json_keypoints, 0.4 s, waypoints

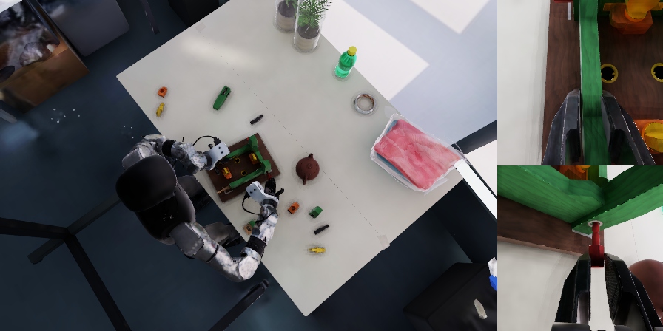R 329 -117 42, 61 62 -49, 70 -13 71, 12. L 259 54 35, 71 -13 -70, -18 -98 0, 14. Camera 107 -282 1257, 15 21 -97, 79 -61 -1
{"right": {"points": [255.3, -191.0, 100.8, 317.8, -115.0, 30.3, 340.1, -119.0, 53.0]}, "left": {"points": [174.2, 69.4, 118.4, 255.9, 37.6, 34.6, 261.9, 71.2, 34.7]}}

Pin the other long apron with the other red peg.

{"right": {"points": [255.9, -183.3, 101.6, 322.3, -107.8, 35.4, 336.3, -110.3, 49.5]}, "left": {"points": [174.3, 69.5, 118.3, 257.0, 44.5, 34.6, 260.6, 64.2, 34.6]}}
